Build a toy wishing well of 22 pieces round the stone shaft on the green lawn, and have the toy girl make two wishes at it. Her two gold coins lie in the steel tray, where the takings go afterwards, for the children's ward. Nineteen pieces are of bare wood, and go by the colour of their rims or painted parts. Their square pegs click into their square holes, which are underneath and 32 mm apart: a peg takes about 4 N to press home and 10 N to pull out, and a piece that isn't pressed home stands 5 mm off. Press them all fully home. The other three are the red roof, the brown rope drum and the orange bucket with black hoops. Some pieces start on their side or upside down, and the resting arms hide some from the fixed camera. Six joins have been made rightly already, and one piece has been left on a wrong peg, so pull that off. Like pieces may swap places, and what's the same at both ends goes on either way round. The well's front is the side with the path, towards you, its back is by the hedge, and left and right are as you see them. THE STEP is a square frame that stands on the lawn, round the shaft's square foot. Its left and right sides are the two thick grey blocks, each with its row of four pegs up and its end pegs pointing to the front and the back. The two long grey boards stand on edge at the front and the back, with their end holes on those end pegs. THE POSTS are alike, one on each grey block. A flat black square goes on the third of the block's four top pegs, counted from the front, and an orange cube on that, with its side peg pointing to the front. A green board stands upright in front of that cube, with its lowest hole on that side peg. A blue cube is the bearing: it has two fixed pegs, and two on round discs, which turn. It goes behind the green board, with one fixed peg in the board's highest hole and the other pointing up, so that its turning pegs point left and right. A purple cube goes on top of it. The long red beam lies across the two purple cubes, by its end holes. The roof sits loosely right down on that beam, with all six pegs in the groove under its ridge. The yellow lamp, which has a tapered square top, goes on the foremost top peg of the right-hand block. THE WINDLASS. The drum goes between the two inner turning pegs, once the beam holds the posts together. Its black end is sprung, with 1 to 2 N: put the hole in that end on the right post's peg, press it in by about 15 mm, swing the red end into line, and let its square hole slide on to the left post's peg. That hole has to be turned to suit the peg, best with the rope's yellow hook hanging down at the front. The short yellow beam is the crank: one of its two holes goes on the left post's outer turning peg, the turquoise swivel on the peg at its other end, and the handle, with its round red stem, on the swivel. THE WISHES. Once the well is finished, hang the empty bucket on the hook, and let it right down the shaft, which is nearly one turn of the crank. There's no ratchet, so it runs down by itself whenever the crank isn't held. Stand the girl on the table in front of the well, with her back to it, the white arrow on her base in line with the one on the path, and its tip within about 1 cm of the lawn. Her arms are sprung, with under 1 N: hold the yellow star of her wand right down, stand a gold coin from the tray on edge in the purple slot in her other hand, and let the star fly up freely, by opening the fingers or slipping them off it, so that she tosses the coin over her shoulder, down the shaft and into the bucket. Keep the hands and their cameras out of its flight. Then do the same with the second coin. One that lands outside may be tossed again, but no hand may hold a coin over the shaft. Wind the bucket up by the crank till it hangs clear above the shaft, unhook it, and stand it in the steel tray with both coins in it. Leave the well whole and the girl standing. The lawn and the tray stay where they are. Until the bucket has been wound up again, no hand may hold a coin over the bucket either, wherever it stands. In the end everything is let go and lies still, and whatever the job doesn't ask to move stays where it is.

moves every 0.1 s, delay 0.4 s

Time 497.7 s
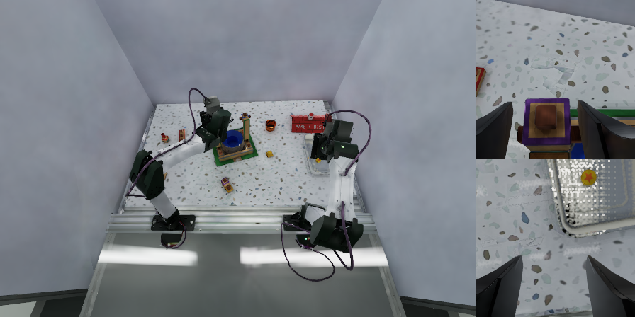C559 R583689364509577564599500486051 L465678412469525592595506531051

L502489502505500496500
L502482495503499498500
L502476489501498499500
L505466481499501503506
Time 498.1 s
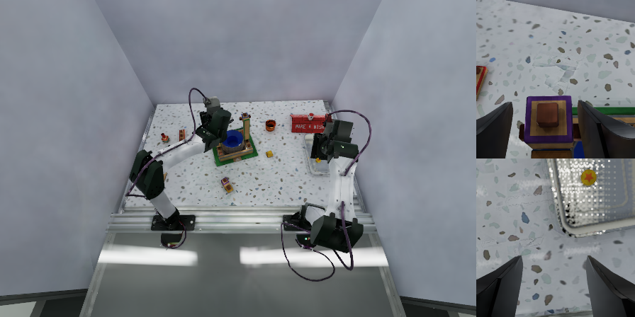C559 R583689364509577564599500486051 L465679411468526591595507531051

L510452476498504504506
L518456475492514512500
L520461475486521519500
L520472479483528524500
L522482482480532527500
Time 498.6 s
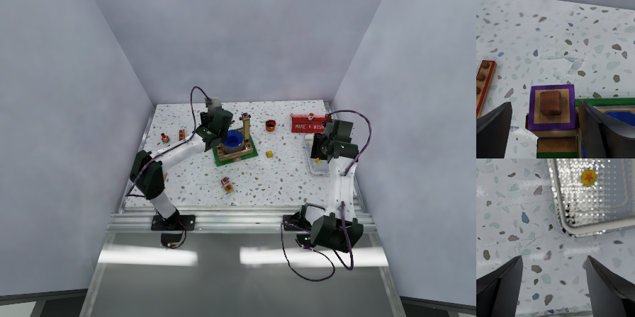C559 R583689364509577564599500486051 L465678408467529590594515530055

L523494483480535527500
L524499483480536527500
L526507481480538527500
L527511479480540527500
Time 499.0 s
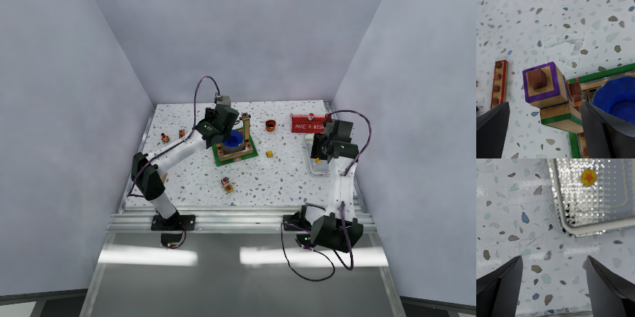C559 R583689364509577564599500486051 L470673402476538589593537509057

L527514475481542526500
L526516471481543524500
L526518468481544523500
L524522465480545523500
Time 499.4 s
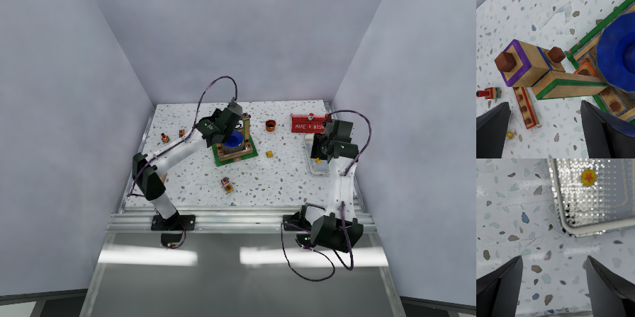C559 R583689364509577564599500486051 L474677396489554583575560471057

L522527461480546523500
L520529458480547522500
L517530454479547520500
L516528452479548518500
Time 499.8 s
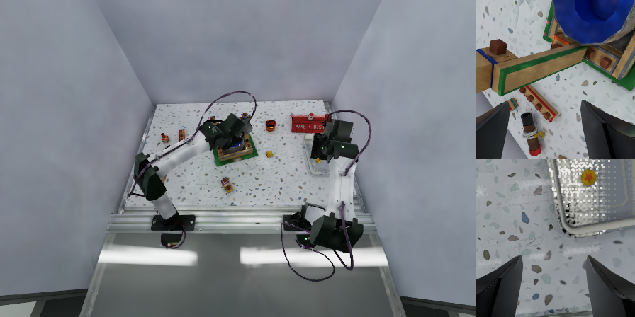C559 R583689364509577564599500486051 L479684387501570571539565435057

L514527450478549516500
L514526448478549514500
L513526446477549511500
L512527444477549509500
